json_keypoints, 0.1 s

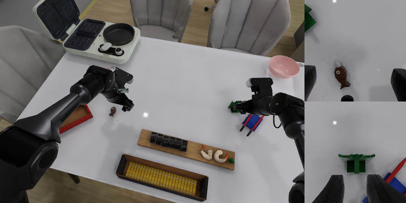R 558 -259 83, 52 15 -84, 26 -96 0, 24. L 472 214 87, 29 -3 -96, -37 -92 -8, 82. Camera 105 -3 695, 54 12 -83, 22 -97 0
{"right": {"points": [495.2, -276.3, 183.8, 552.4, -237.8, 83.2, 563.9, -280.0, 83.1]}, "left": {"points": [436.8, 218.6, 201.9, 452.6, 167.3, 83.0, 490.6, 261.6, 91.1]}}

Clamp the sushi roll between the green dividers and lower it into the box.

{"right": {"points": [495.2, -276.4, 183.8, 552.3, -237.7, 83.2, 563.9, -280.0, 83.0]}, "left": {"points": [456.4, 235.9, 198.7, 499.5, 192.4, 83.3, 508.0, 294.8, 94.1]}}
